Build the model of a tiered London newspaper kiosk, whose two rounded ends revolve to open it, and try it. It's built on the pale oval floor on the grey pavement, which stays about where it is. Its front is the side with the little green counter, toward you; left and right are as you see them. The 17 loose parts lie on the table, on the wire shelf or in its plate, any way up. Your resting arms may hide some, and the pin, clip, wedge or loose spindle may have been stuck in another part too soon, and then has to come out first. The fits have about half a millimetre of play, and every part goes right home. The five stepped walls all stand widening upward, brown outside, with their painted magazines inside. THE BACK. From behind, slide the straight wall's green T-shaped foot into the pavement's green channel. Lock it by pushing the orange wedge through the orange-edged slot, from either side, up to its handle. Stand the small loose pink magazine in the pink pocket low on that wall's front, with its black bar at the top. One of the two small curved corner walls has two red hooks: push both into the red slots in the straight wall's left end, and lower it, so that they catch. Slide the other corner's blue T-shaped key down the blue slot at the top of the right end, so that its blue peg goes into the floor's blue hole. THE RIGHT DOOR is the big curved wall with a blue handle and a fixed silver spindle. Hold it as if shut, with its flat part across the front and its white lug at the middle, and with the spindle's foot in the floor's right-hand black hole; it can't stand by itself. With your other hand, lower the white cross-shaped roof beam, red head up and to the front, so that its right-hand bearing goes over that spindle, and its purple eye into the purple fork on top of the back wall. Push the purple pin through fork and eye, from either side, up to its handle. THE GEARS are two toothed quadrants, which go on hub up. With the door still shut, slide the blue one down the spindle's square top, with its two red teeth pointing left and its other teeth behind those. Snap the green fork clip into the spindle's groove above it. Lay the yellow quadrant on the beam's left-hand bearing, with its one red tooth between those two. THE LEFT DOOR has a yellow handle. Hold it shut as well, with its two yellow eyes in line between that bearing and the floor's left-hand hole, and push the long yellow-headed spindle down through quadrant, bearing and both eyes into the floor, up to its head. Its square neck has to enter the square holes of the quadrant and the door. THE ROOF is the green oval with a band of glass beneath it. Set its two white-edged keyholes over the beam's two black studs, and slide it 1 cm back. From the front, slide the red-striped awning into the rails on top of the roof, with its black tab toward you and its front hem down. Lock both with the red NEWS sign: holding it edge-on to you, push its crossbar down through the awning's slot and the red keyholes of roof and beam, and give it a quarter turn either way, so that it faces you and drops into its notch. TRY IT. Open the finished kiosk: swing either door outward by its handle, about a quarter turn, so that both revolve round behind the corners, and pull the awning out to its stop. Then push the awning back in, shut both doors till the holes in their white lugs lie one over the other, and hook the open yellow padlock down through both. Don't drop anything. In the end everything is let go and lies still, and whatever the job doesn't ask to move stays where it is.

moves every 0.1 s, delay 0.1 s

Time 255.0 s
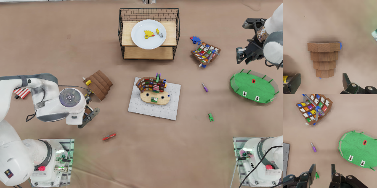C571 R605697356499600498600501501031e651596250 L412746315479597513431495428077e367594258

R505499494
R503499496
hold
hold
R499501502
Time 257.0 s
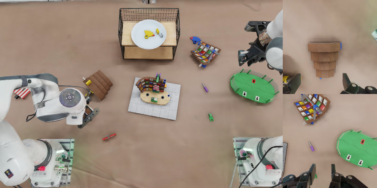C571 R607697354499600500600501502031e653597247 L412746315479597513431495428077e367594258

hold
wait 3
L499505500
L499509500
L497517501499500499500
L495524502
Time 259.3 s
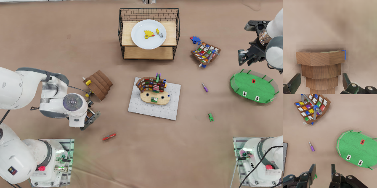C571 R607697354500600500600501502031e653597247 L410762315481597512430495428077e386596278

L497502507
L497502507
L497502507
L497502506
L498502504
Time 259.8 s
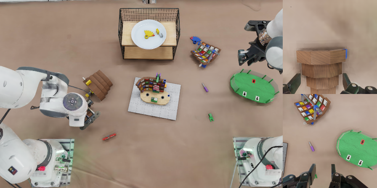C571 R607697354500600500600500502031e653597247 L410762316481597512430496429077e387596279

L499502502
hold
hold
hold
hold
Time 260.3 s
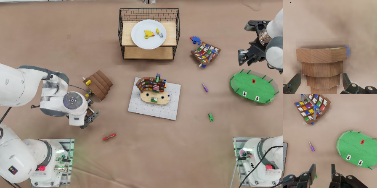C571 R607697354500600500600501502031e653597247 L409763317481597512430495428077e387597280

hold
L500499499500500500460
L500499499500500500460
L500499499500500500460
L500499499500500500460
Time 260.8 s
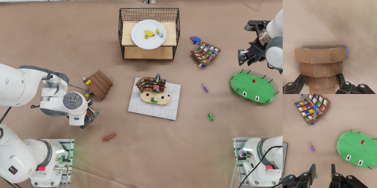C571 R607697354500600500600501502031e653597247 L409763317481597512430495428062e387597280

L500499499500500500460
L500499499500500500460
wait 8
L500492499
L500485499
L503464500501500499490
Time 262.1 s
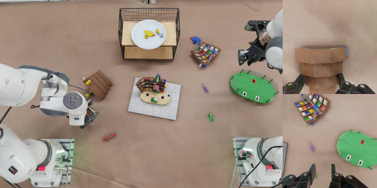C571 R607697354500600500600501502031e653597247 L410763317481597512431495428062e386596279

L504443500503500499490
R488498496500509504500 L525434503511495494490
R477497493499518508500 L546431504517489487490
R457494488498531515500 L562439504521484482490
R443492484497541520500 L568448507522480480490
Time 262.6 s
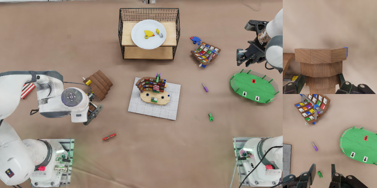C571 R603697353494600498599505490031e653597247 L420747321487597520436507423062e374593264

R436491480495548522500 L571455510522479480490
R436491477493550523500 L575458515522480478490
R438491474490551523500 L578459521522481476490
R440491474488551524500 L579459525520481475490
R441491474484550524500 L580460526518482473490
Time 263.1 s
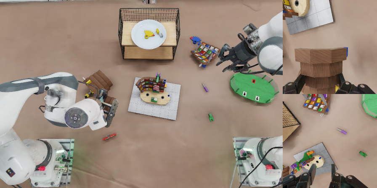C571 R575693347465594497570524432031e653597245 L448729323506588547466546418062e371594252

R443491475481549524500 L583463525516483472490
R444492476477547524500 L586465524514484471490
R444492477475545524500 L587467523513485470490
R445492479471543523500 L589467524512486469490
R446494480468541523500 L590467524511487468490
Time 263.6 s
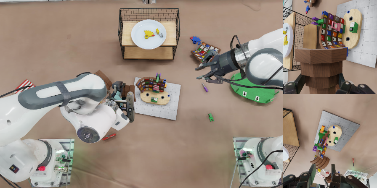C571 R548688337435576500510509401031e654598244 L476712330525568569506570429062e380594252

R445496483465538523500 L578474520509490472490
R444500487463536522500 L566481517506493478490
R455504493468529517500 L544492512503496486490
R463505500474523512500 L528498508502498492490
R479506508485516505500 L517500505501499496490
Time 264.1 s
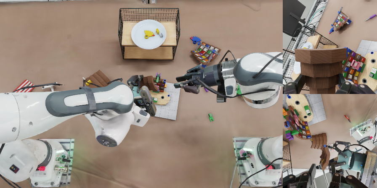C571 R526683326415552502473459413031e654596251 L497703336534552578534571438062e389595261

R492507512493510501500 L512499503
R500507512498507498500 L511498502
R505506510500505498500 L511497502
R506506509501504498500 L510499501
R506507509501504497500 L508501501
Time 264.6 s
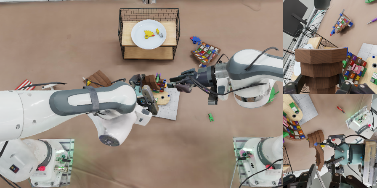C571 R521683327412548504468449420031e650595254 L500702337535550579537570439062e391595263

R505506507501503498500 L504503501
R504505504 L501502502
R502504502 L499501502
R502503502 L498499501
R502502502 L498498501
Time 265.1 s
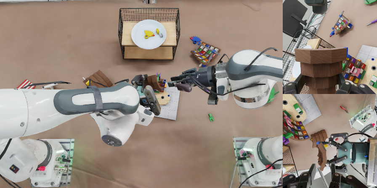C571 R522684328413550506465449421031e649595255 L501703337535550579537570439062e392595264

R502501502 L498498501
L498498501
L498498501
L499498500
L499498499
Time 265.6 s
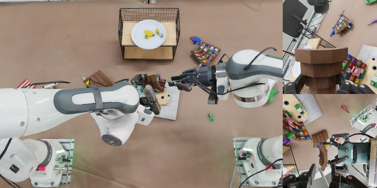C571 R522684329414550507464450421031e649595255 L501703337535550579537570439062e392595264

L499498499
L499498499
L499498499
L499498499
L499498499
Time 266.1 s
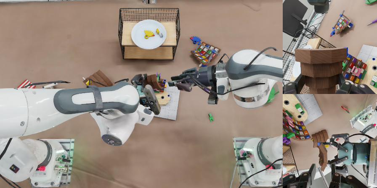C571 R522684329414550507465450421031e649595254 L501703337535550579537570439062e392595264

L499498499
L499498499
hold
hold
hold
hold
